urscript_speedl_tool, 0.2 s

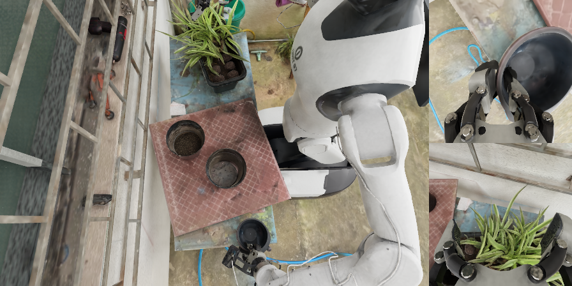R -106 692 766, -79 56 -24, -29 0 96, 120. L 123 1005 -107, -27 88 40, 43 -26 86, 7. Camera 1045, 0 95 31, 100 0 0

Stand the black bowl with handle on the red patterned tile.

speedl(in_tool([0.000, 0.000, 0.000, 0.00, 0.00, 0.00]), a=5) # right
rq_move(0) # right
speedl(in_tool([0.056, 0.028, -0.091, 0.00, 0.00, 0.00]), a=5) # left
rq_move(255) # left
